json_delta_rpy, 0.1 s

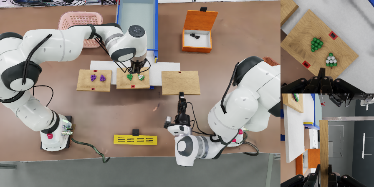R 91 -215 257, 100 -5 0, 1 1 100, 17. L 248 13 235, -2 0 -100, 69 -72 -1, 0. Camera -304 -4 1267, 38 1 -93, -2 -100 -1

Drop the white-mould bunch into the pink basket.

{"right": {"grip": 0.00}, "left": {"position": {"x": 0.3, "y": -2.3, "z": -0.8}, "rotation": {"roll": 0.0, "pitch": 0.0, "yaw": 0.5}}}
